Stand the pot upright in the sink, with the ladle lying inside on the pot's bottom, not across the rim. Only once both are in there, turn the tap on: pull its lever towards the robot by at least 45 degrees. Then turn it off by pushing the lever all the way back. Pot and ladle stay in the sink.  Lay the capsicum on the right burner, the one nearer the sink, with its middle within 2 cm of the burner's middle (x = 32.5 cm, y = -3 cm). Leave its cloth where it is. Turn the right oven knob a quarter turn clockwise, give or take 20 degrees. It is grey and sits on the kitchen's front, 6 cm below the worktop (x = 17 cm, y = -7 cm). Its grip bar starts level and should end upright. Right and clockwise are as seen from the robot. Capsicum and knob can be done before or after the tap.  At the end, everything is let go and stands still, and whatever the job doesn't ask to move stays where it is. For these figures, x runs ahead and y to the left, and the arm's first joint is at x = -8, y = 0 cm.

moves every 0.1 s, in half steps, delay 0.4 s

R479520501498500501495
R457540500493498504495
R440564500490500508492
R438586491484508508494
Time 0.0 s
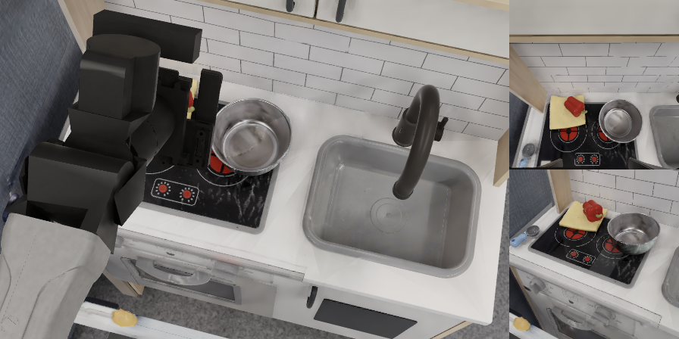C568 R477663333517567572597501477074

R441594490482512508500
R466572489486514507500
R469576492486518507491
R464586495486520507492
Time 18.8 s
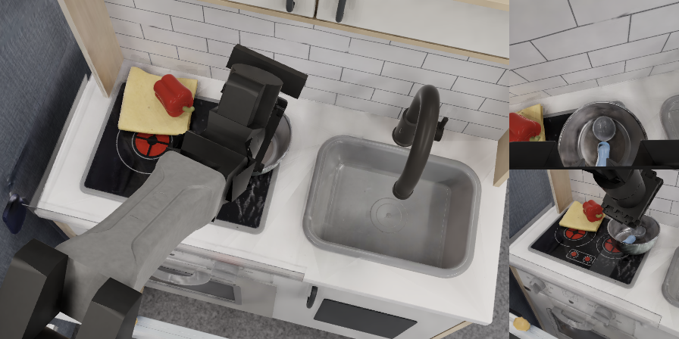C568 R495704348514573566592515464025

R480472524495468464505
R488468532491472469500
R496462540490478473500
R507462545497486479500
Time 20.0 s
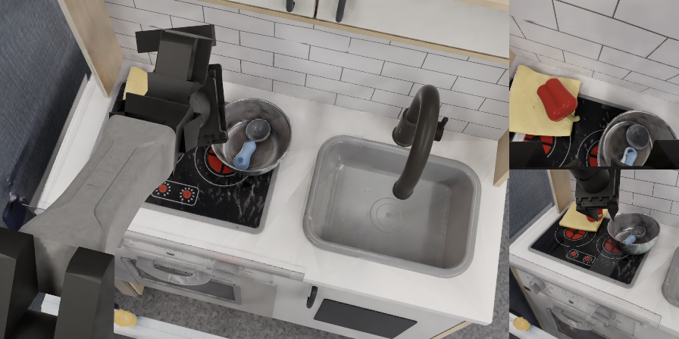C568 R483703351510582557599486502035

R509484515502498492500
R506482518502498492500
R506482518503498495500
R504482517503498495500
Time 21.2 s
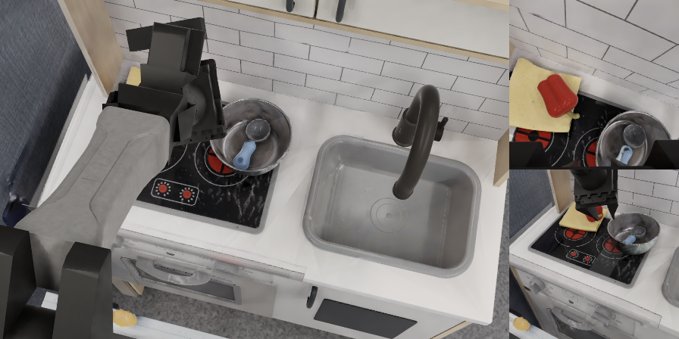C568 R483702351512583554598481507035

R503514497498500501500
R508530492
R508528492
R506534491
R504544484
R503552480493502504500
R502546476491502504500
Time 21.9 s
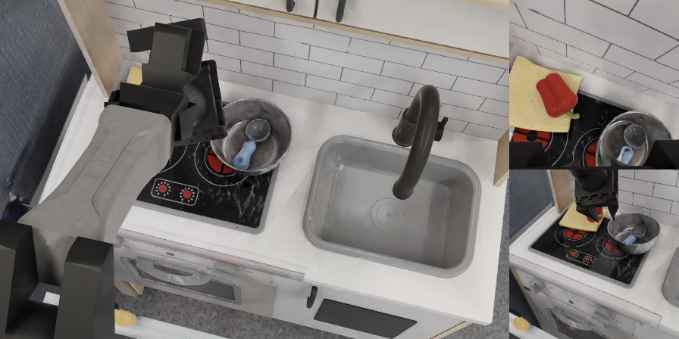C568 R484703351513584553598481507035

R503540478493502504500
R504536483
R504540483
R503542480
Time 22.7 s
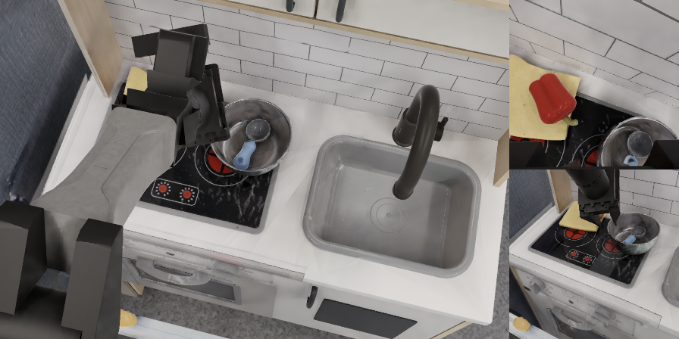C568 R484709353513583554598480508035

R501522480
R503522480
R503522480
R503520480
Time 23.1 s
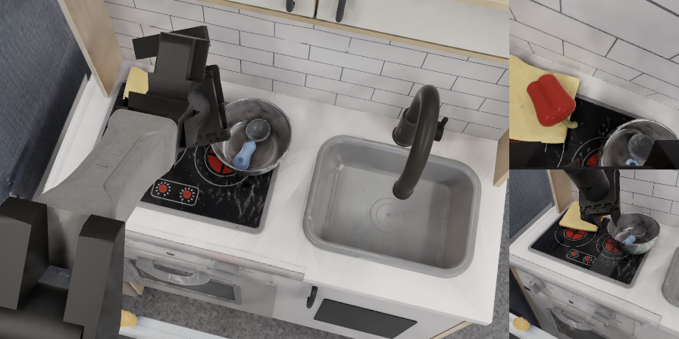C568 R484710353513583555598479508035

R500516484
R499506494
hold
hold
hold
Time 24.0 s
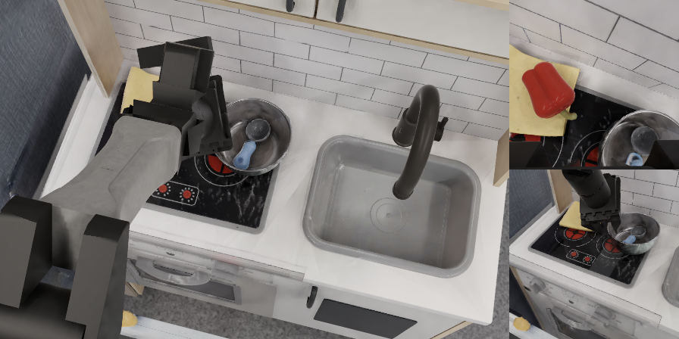C568 R485712351513584553598481508035

hold
hold
hold
hold
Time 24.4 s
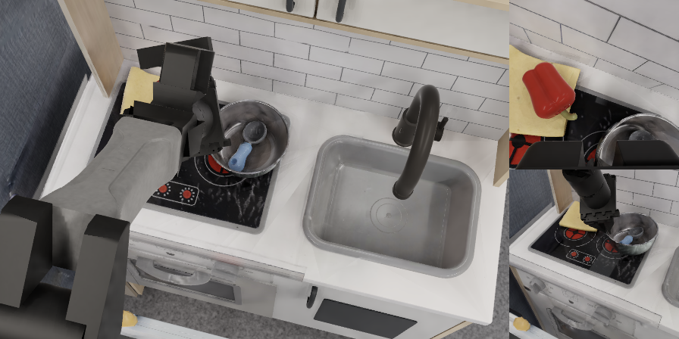C568 R485713351512584553598481508003

hold
hold
hold
R501474502504500499497
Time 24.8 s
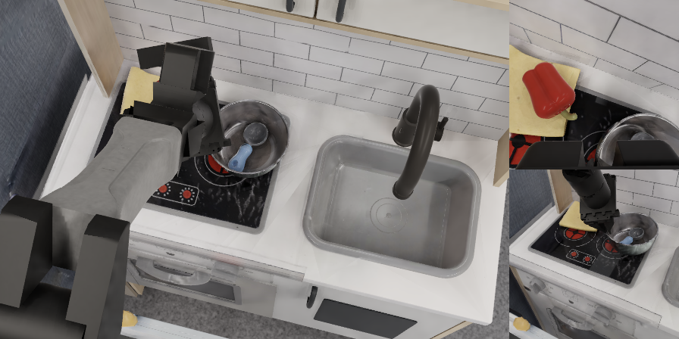C568 R485713351512584553598481508003

R505452503506500499497
R517448498506506499497
R533444502509510498497
R559454502509522498497
R578462501509530496497
R570466507510528494497
R577470506510530494497
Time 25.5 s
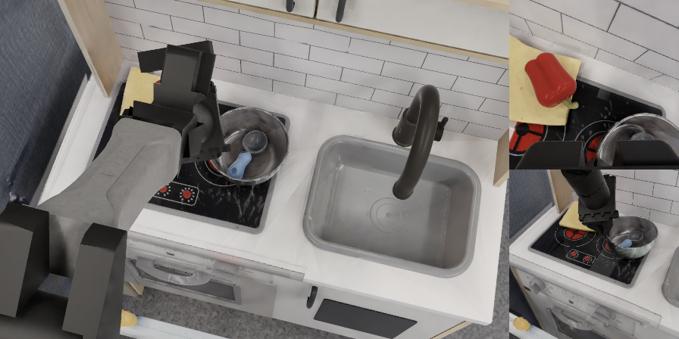C568 R485711347512586550598482507003

R585474506508534494497
R581478507508532494497
R586486503504536493497
R587496499501538494497
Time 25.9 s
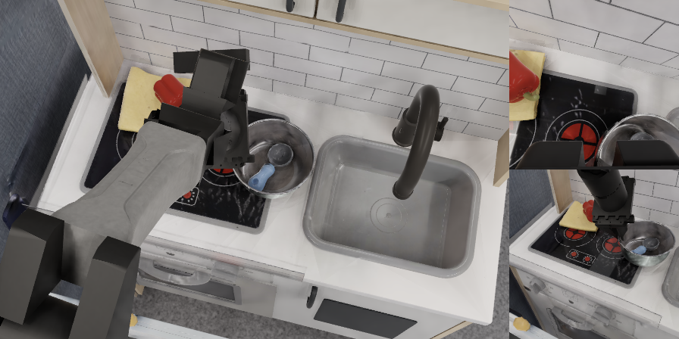C568 R494710344518586548598483494003

R580498501501534494497
R579500499501532494497
R577504496501528494497
R578514494501522496497
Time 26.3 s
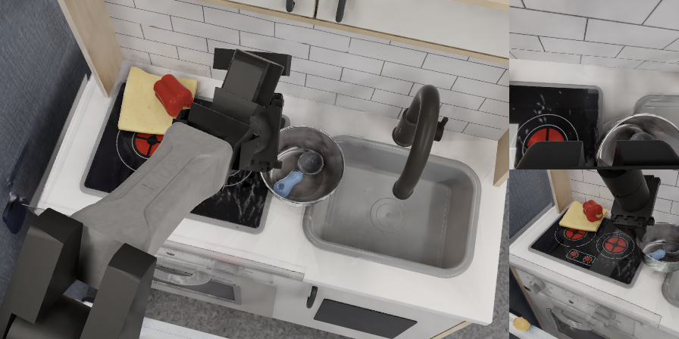C568 R507708342528585545595483474003

R580520493501518496497
R576524500501510494497
R570526507504502493497
R559538504
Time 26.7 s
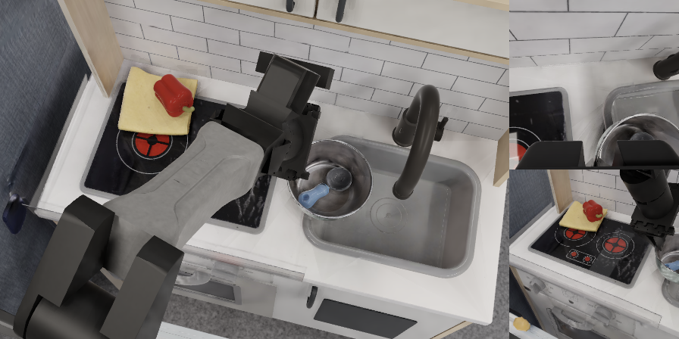C568 R516710339533585540591483462003

R550540506499494498497
R544542507499492498497
R540540512501492496497
R535524517503492495497
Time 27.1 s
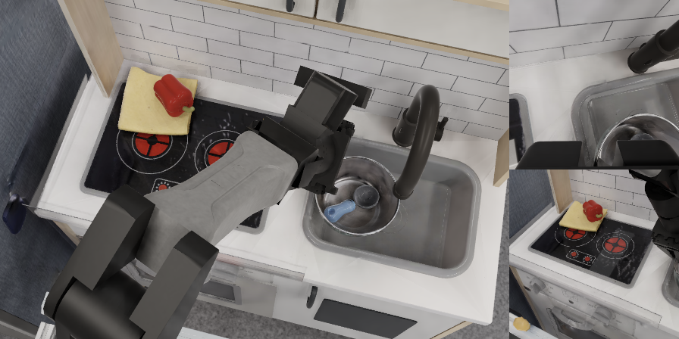C568 R526715336537585538587482454003

R529520515503492497497
R525522516503494497497
R525522516503494497497
R523520514501494496497
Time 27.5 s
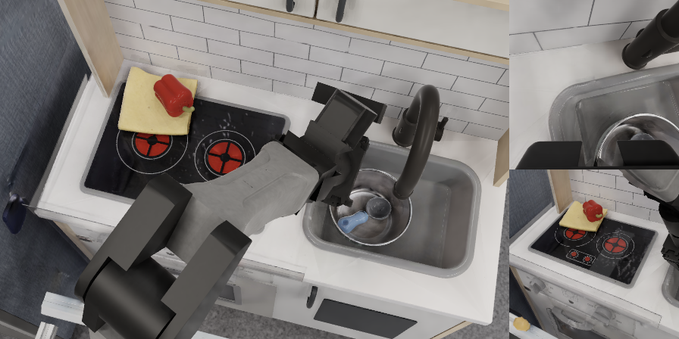C568 R531722334536586537587482455003

R521518513501494496497
R521518513501494494497
R521518513501496494497
R518514513501496496497
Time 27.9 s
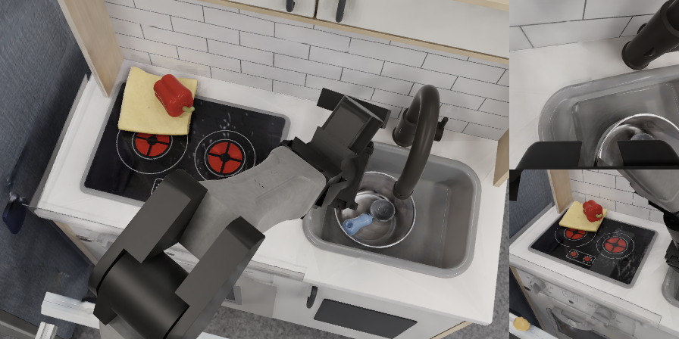C568 R533726334536586538588483455003

R518512513501496496497
R519506515503496495497
R519502515503496495497
R516502512501496496497
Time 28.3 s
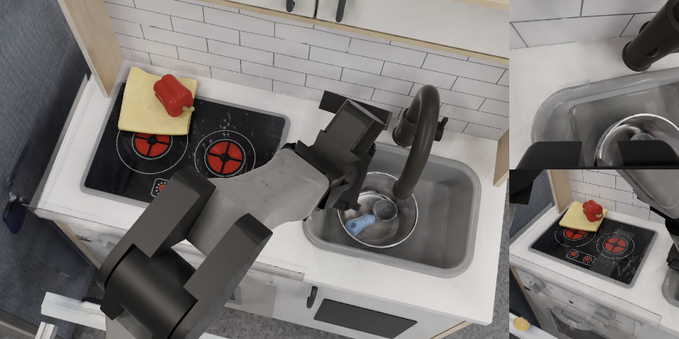C568 R534728335536585538588482456003

R514504512501496496497
R514504512501496496497
R514504512501496496497
R514504512501496496497
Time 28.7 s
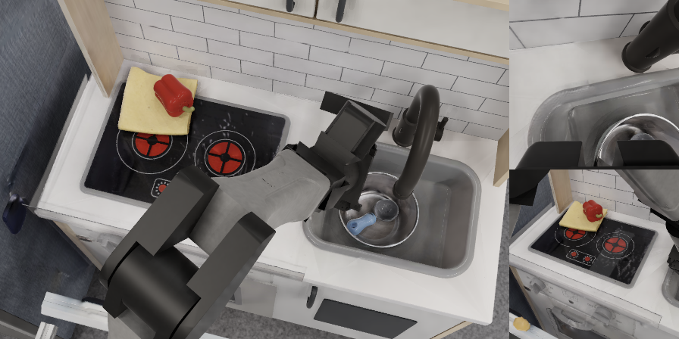C568 R535728335537585539588482456003

R514502512
R512496511
R509494506
R505496505
R503496503
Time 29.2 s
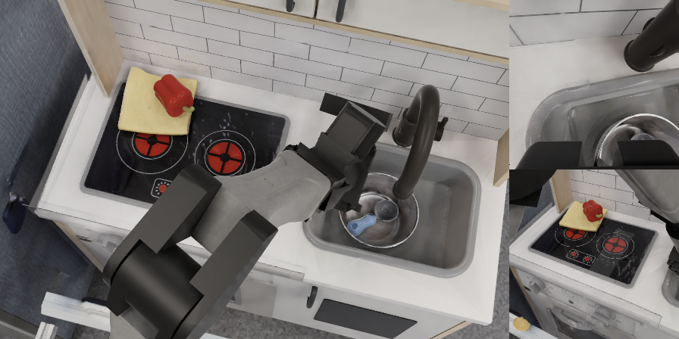C568 R535729336537585539588482457003

R501498502
hold
hold
R500500500500500500515
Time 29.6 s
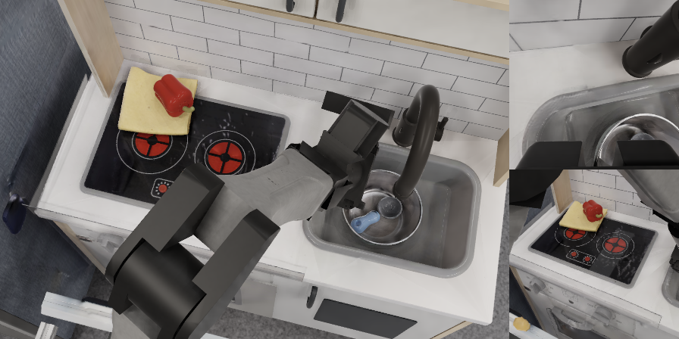C568 R536729336537584540588481457003

R500500500500500500515
R500500500500500500514
hold
hold
hold
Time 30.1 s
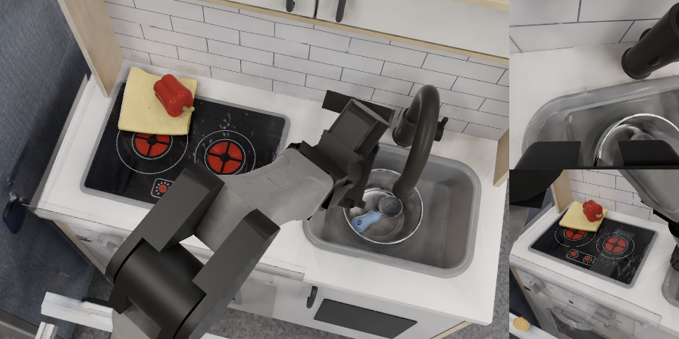C568 R536729337537584540588481457013

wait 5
R494480501502500499500
R491456502505500495500
R488438497510500494500
R485420492514500493500
R485418468518498500500
R485428443520498509500
R490440434519492513500
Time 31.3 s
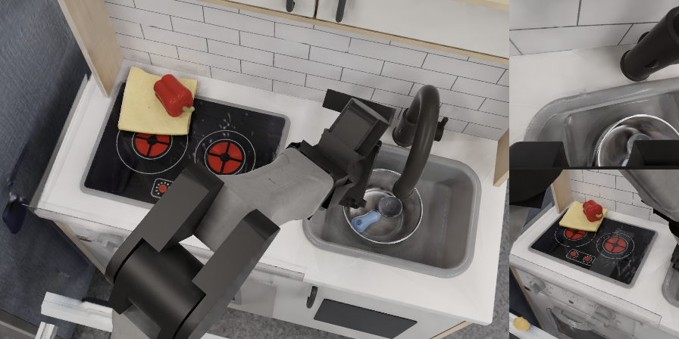C568 R537728337538583541588481457018

R491444442519486513500
R503438453519482507500
R515432454518480500500
R533434457516482494500
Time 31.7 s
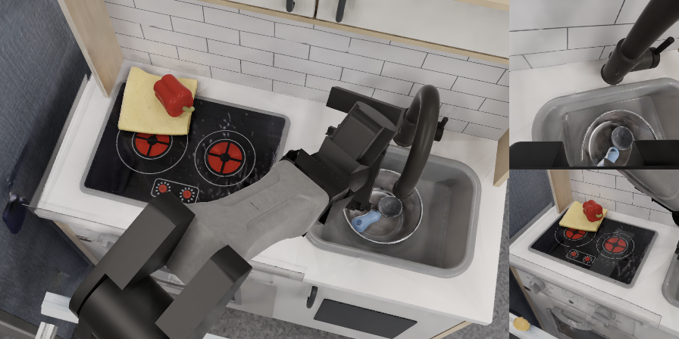C568 R538716332539579548587484454018

R546434464515484491500
R539440483513484491500
R551434500513486489500
R560440507513486491500
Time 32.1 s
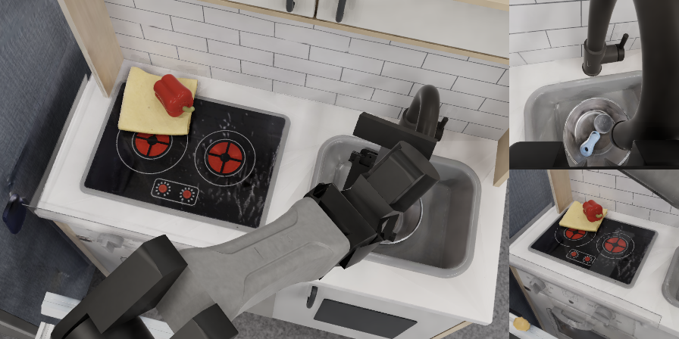C568 R542708322534576556589492456018

R555454509510488494500
R553472519510488500500
R552482533509488504500
R535488533509490504500
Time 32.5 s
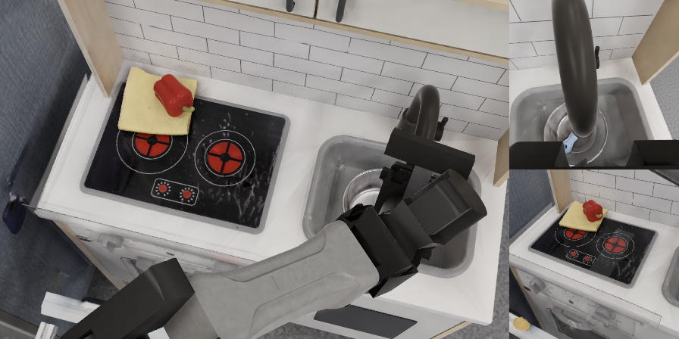C568 R551700318535571561591491459018

R530490546510490502500
R528492561512488503500
R524496555510490502500
R518510560513486507500
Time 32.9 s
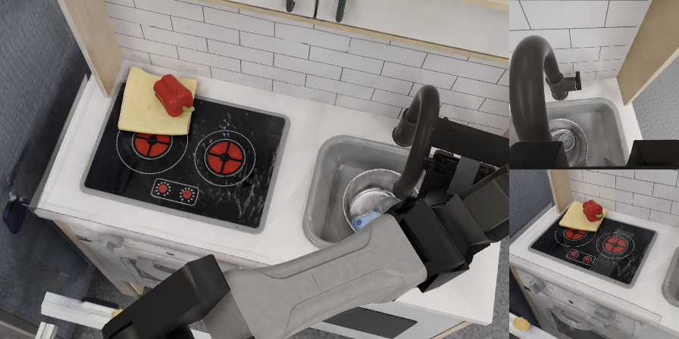C568 R563695321533567567592492463018

R515520572517482508500
R506518559515484508500
R497526555518480511500
R500524558525476508500
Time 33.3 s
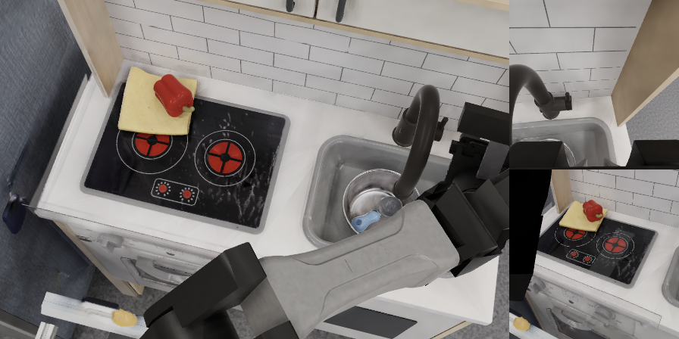C568 R569694327531563571594492466018

R498518557533468506500
R486522548535464509500
R477516544535458507500
R480508540538458503500
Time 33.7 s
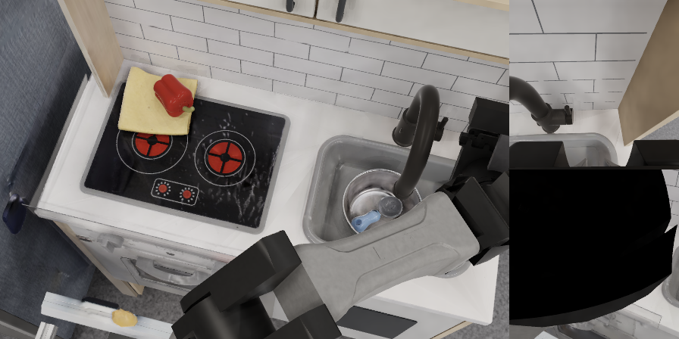C568 R574698336523557579597497474018

R483498529529468501500
R477498527524468502500
R481496528522470501500
R485498527523472499500
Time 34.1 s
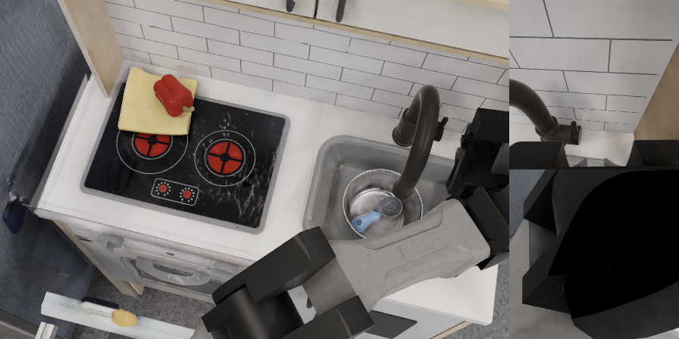C568 R573703343507542591600502491018

R487502518516478500500
R484502515516480502500
R484498515516480502500
R484496515516480502500
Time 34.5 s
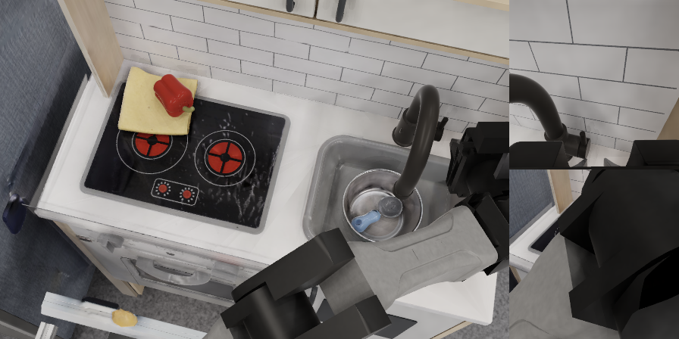C568 R572703347494530595600503505018

R483496510514484503500
R486494507510486500500
R489496503506492501500
R491500502503494503500
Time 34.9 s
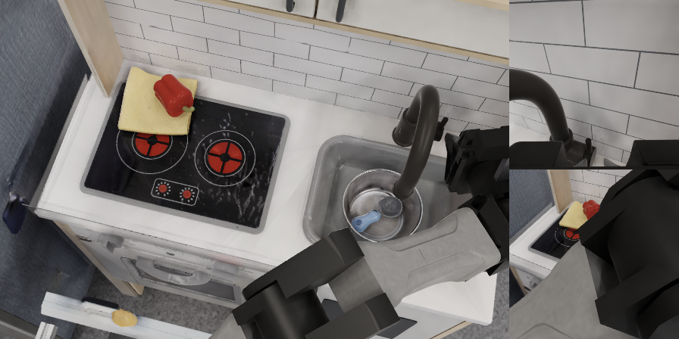C568 R570703349486524596599503514018

R494504501
R496504501
R498506500
R498506500
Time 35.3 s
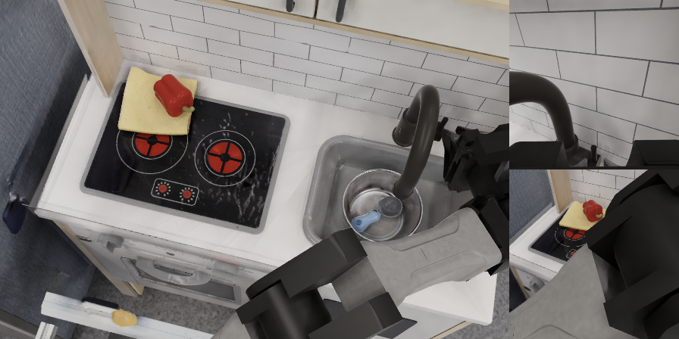C568 R569702350481519596598502519018

R498506500
R498504500
hold
hold
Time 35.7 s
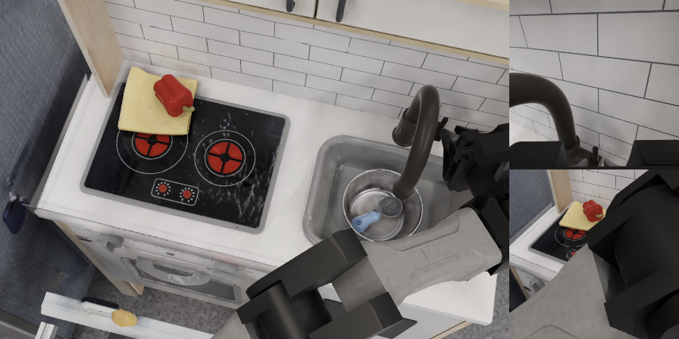C568 R568702350480518596598502520018

hold
R498502510
R498506518
R495508528
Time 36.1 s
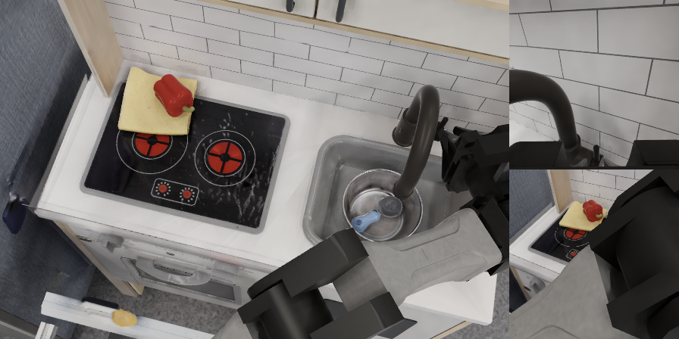C568 R568702350479518596598503521018

R494508532
R489508536
R486506540
R490506531
R495504519
R492502508
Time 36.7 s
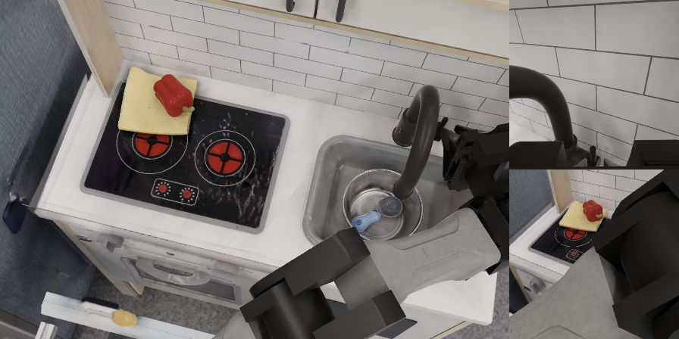C568 R569703352479517596598501521018

R485502502
R479506493
R474508481495504505500
R479496478
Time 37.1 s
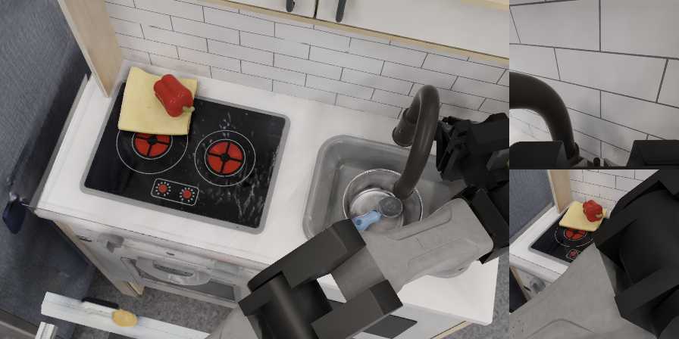C568 R567704355478517596598502522018

R480502474
R480504464
R480504454
R485504443499500506500
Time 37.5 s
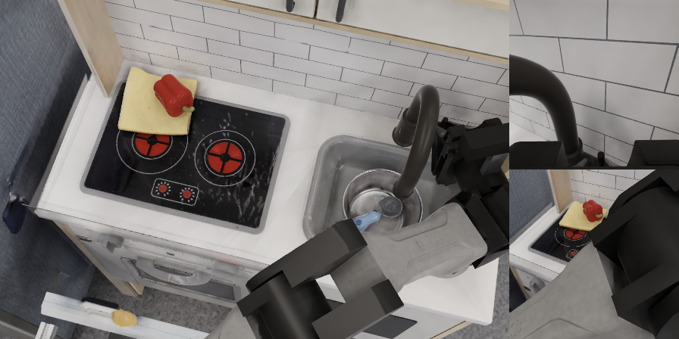C568 R566706354479518596598501521019

R490500442
R492484459
R496476472504498493500
R495478480504496493500
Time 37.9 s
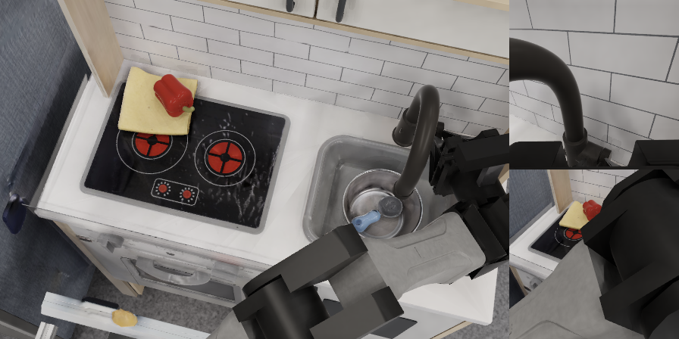C568 R565709348480519596598504520019

R496480483504498493500
R501476486504498491500
R500482492502500492500
R499488498501498494500
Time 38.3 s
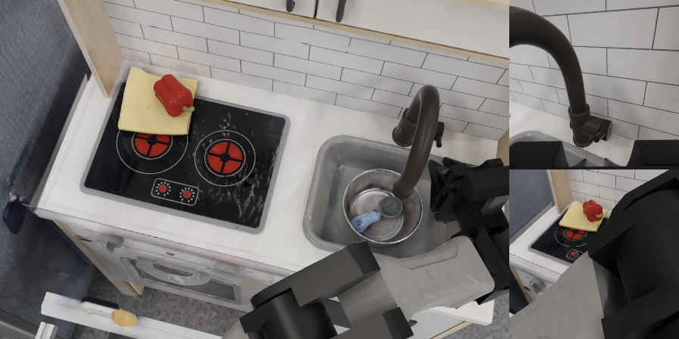C568 R565711342480519596598506519019

R497494503501498494500
R499496506
R501498506
R499496506
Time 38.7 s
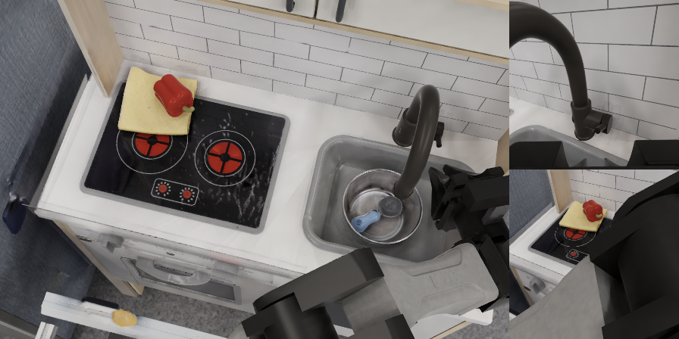C568 R566712340480518596598505520019

R499496506
R499498504
R499498504
R499498504
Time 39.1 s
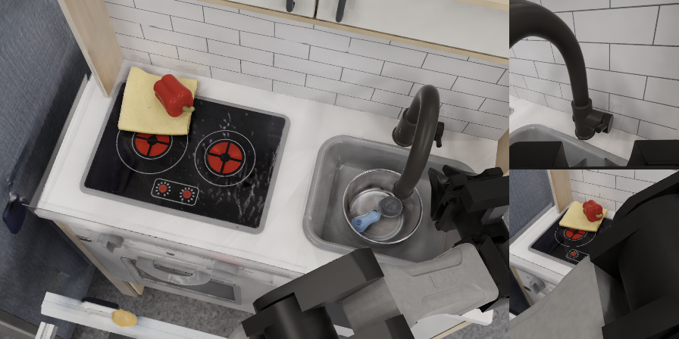C568 R566712340479519596598504520019

R499498504
R497498503
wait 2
R496498509
R496494517
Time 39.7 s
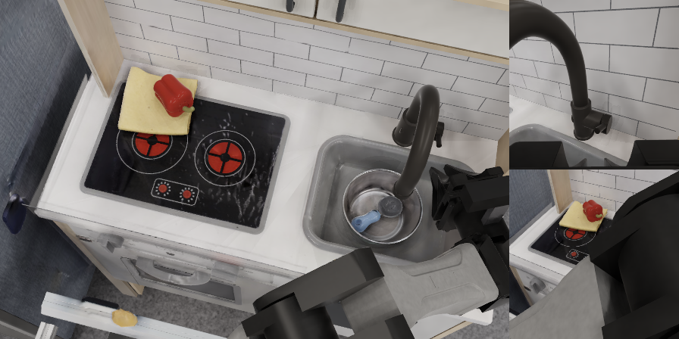C568 R566711340480518596598503520019

R490494524
R484496531498500508500
R484498533496502509500
R484500531495504511500
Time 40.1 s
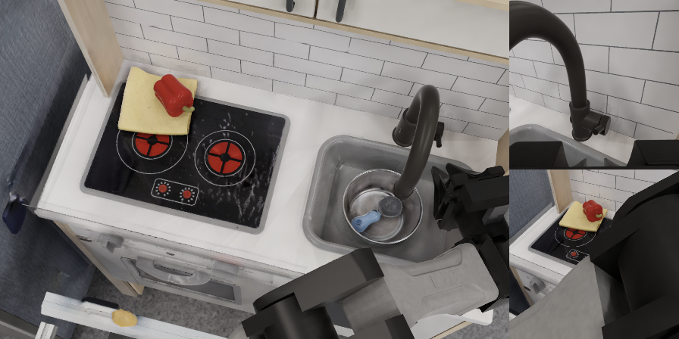C568 R567711340480518596598500520019

R487502528493504511500
R486504525493504513500
R490506516493504511500
R493506511494504509500
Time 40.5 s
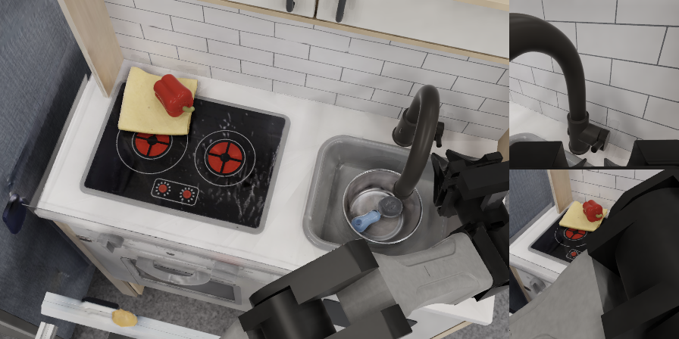C568 R566709345479516596598497522019

R505506505495504505500
R513504507495504505500
R520504509497504503500
R524506510
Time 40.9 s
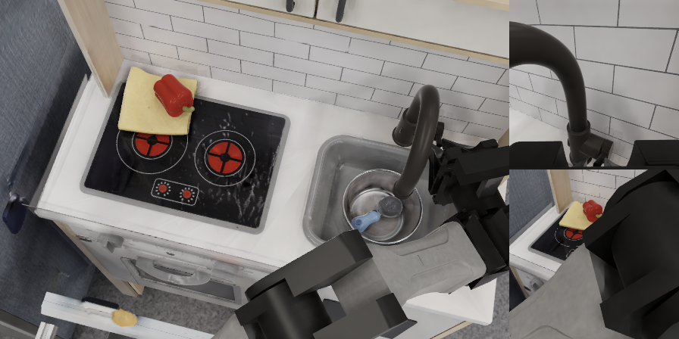C568 R565708348479517596598500522019

R517510506495504505500
R513510505495504505500
R515502508496506501500
R516496512496506499500
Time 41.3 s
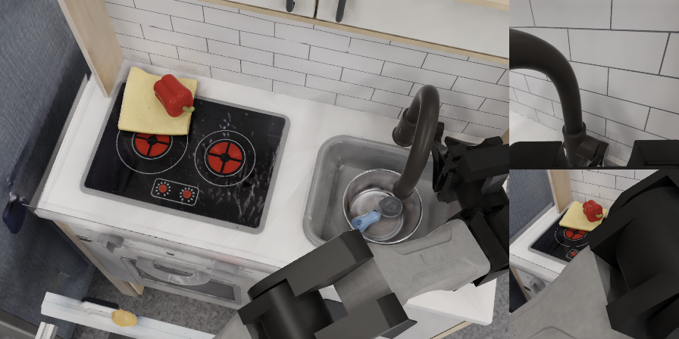C568 R566708349478516596598500522019

R517492514495506495500
R518488519496506491500
R520490519497506487500
R520490519498506485500
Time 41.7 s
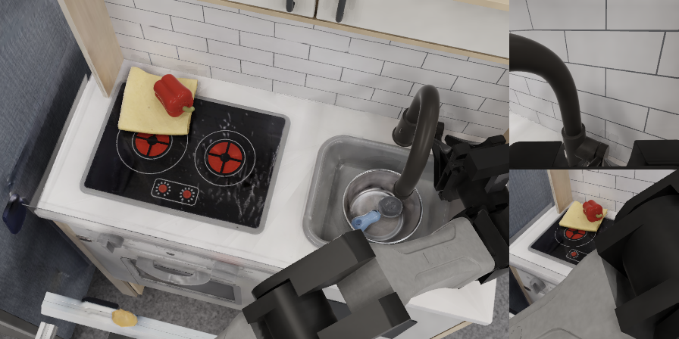C568 R566707349477516596597503523019

R521492522497506487500
R521494522496506491500
R520496517496506493500
R521500515495508495500
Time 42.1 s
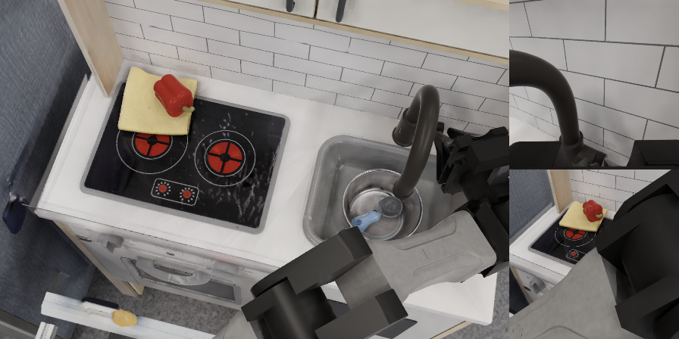C568 R567705351476516596597501524019

R521502515497508495500
R520502517497508497500
R519504513497508497500
R517506508496508499500
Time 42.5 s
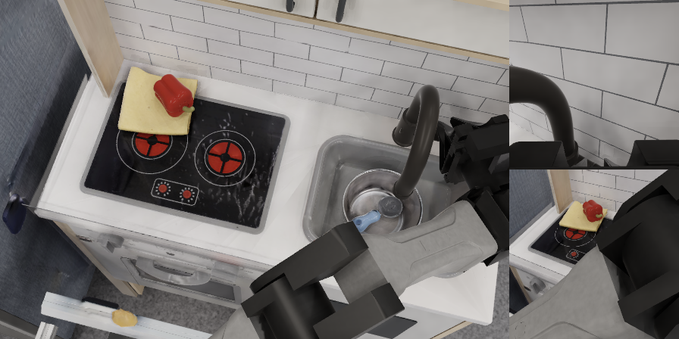C568 R568703354476516596597497525019

R517506506494508499500
R516506504494508499500
R516506504497508497500
R516506502497508497500
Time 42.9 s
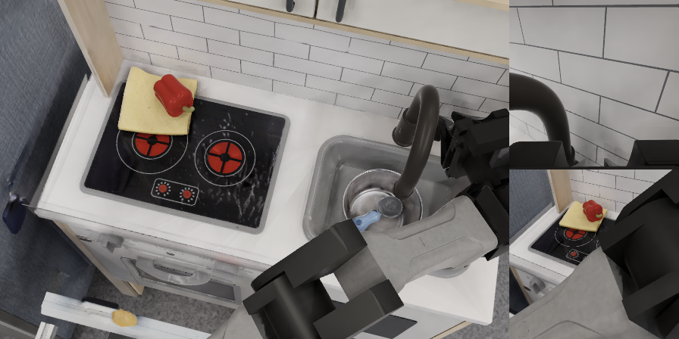C568 R568703356476516596597496525019

R516506502496508499500
R512506501496506499500
R510506500496506499500
R502506499497506497510
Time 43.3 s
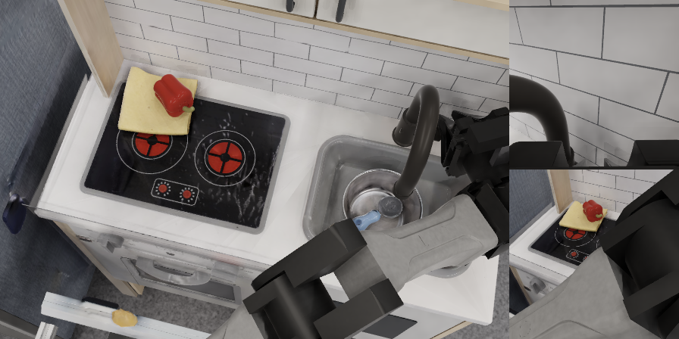C568 R568703357476516596597496525019

R494506499497506497510
R489492495
R485476492
R489460485498502501500
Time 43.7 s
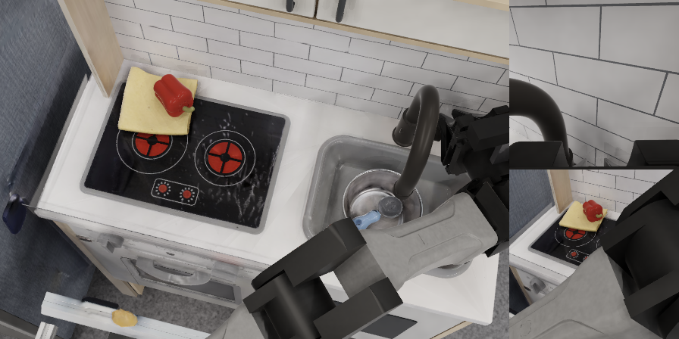C568 R569703357477517596597497524022

R489450477498504501500
R491446469496508501500
R491448463496510501500
R492450459496508501500
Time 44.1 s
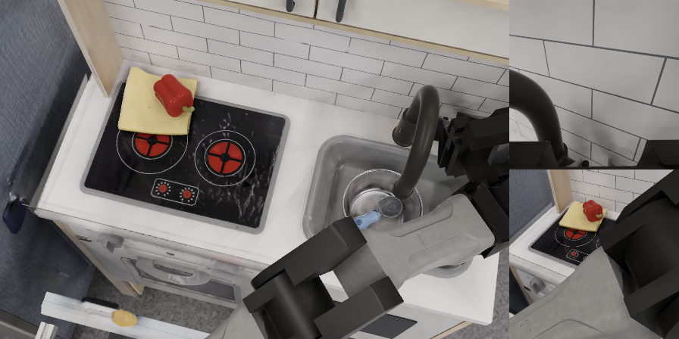C568 R570706357481520596598497520028

R491454461498506501500
R489458469500504500500
R486458472500502502500
R481458477501500502500
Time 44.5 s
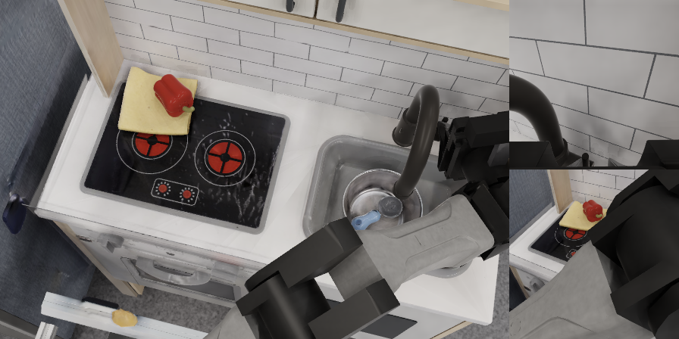C568 R570705354487525596599500514029

R481456477501500502500
R481454475501500502500
R483454477
R481454483
